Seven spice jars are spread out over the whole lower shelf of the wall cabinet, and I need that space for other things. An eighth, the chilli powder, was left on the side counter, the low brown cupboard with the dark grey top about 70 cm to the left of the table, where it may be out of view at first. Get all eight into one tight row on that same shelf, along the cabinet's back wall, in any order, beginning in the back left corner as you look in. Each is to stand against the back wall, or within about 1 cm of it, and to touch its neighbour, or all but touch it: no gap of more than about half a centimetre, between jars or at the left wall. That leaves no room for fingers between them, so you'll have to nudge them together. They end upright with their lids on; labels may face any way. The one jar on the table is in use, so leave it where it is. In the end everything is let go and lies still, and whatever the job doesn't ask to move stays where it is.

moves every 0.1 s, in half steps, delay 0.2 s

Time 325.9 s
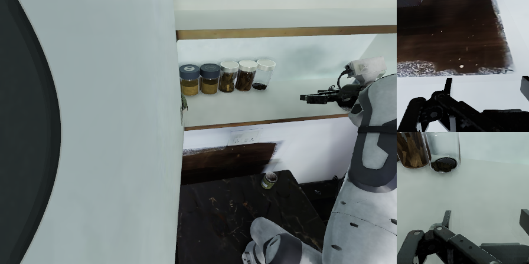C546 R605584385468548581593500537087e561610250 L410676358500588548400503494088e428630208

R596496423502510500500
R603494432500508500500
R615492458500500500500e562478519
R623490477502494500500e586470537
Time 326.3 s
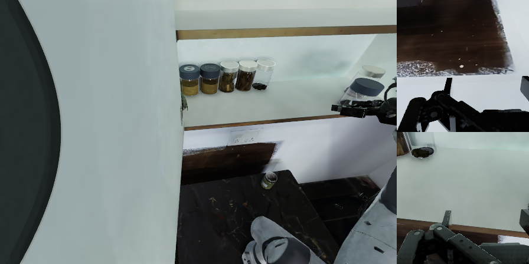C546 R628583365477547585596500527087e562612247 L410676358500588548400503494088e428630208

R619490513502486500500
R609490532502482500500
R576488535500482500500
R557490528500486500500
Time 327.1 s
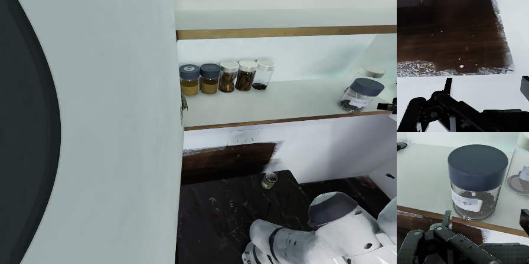C546 R662580367466546582592500538087e590604268 L410676358500588548400503494088e428630208

hold
hold
hold
hold
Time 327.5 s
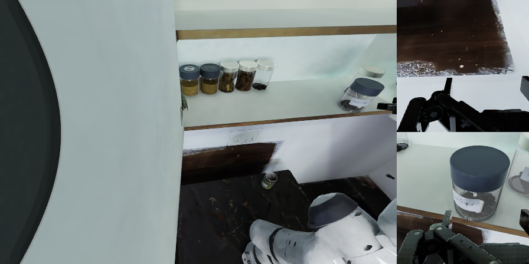C546 R662580367466546582592500538087e589604267 L410676358500588548400503494088e428630208

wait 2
R491520519496500497500
R482538538492500497500
R476542551494500497500
R479534546496500497500
R483520536
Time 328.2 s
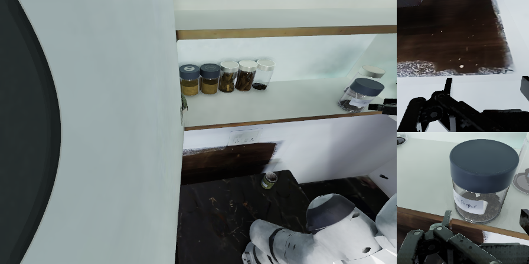C546 R660584371466548581592500538087e588604267 L410676358500588548400503494088e428630208

R485514534
R495506520
R501504504
R503498496
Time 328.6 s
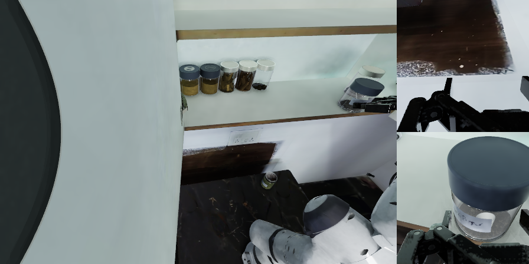C546 R655589380467550580592500538087e587604267 L410676358500588548400503494088e428630208

hold
hold
hold
R500500500500500500467
R500500500500500500467
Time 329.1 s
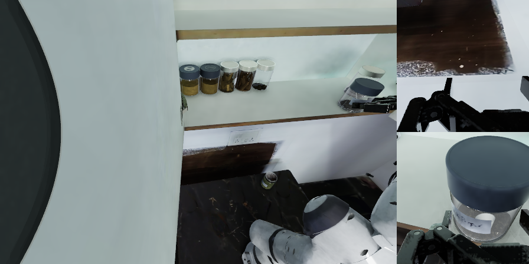C546 R656589380467550580592500538087e586604267 L410676358500588548400503494088e428630208

R478496515500498500470
R453494530500496500475
R426494550500496500475
R419496555502496500475
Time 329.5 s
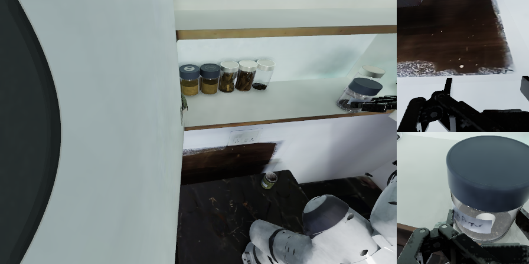C546 R653589382466550579592500540080e586604266 L410676358500588548400503494088e428630208

R413498558502496500490
R417498557502496500490
R417496557500496500490
R415496556500494502490
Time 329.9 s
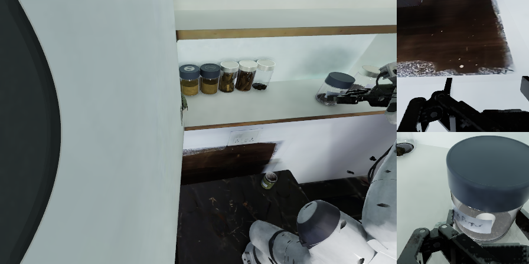C546 R635589393463550578590500543080e582604265 L410676358500588548400503494088e428630208

R417496557
R417496559502496500490
R417496559502494500490
R415496558502494500490
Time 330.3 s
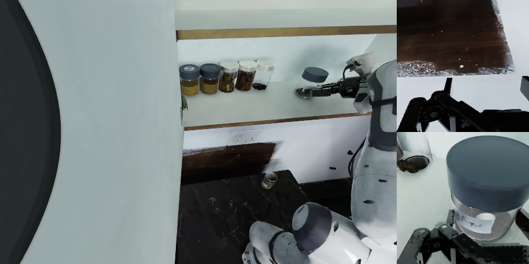C546 R617589405459551576588500547080e581604266 L410676358500588548400503494088e428630208

R429496554502496502490
R434496549
R459496532500498500490
R474500525
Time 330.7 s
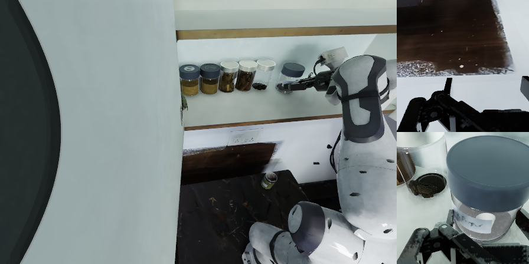C546 R600589416456550574586500551080e580604269 L410676358500588548400503494088e428630208

R485500518
R483502518
R488502512
R499502506
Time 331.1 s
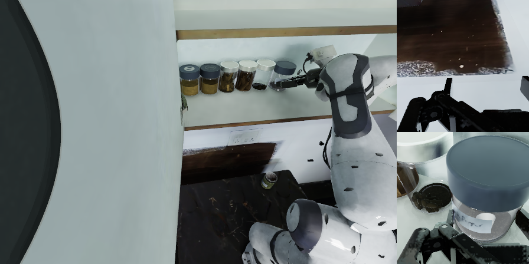C546 R594589421456550574586500551079e580603271 L410676358500588548400503494088e428630208

R504502503
R504502503
hold
hold
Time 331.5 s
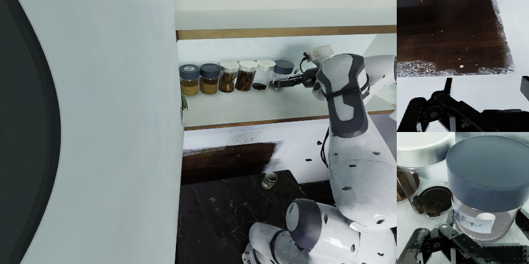C546 R593589422456550574586500551079e580603272 L410676358500588548400503494088e428630208

hold
hold
R500502498500500500514
R500502498500500500508
R500502498500500500508
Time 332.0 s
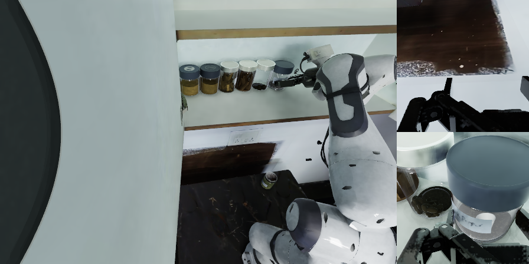C546 R594589422456550574586500551079e580603272 L410676358500588548400503494088e428630208

hold
R512488475
R525482453
R555482439502508502500
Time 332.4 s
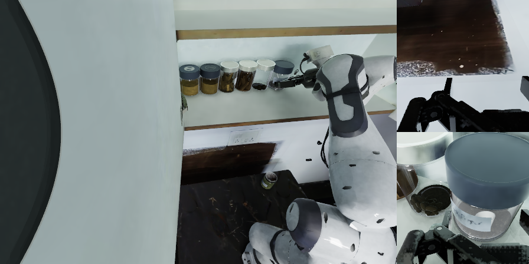C546 R594590422456551574586500551087e580603272 L410676358500588548400503494088e428630208

R573486444502516502500
R596492451502526500500
R610492453502534500500
R616490452502538500500
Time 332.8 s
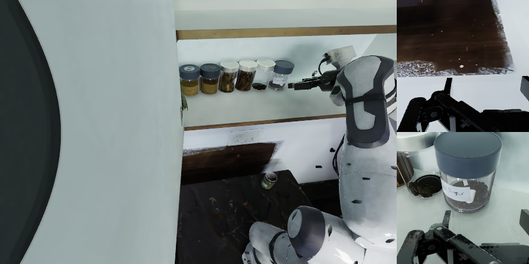C546 R607586411462549578590500544087e578604265 L410676358500588548400503494088e428630208

R614492452502538500500
R616490452502538500500
R616490452502538500500
R617490458502536500500
